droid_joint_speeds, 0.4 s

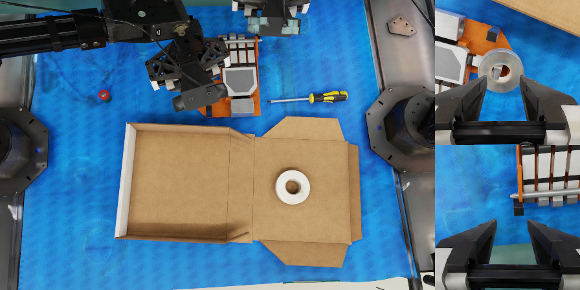R joints -37 15 8 1 67 -123, 249 -138 93, -1 1 -100, 8 100 1, 35. L joints 16 19 -3 -8 72 93, 102 26 109, -11 -6 -99, -26 97 -3, 34. Camera -170 -7 771, 20 -1 -98, -6 -100 0

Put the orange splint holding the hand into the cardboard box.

[0.00, 0.06, 0.02, -0.02, -0.08, -0.03, 0.46, -0.19, 0.13, -0.18, 0.17, 0.08, 0.14, 0.46]
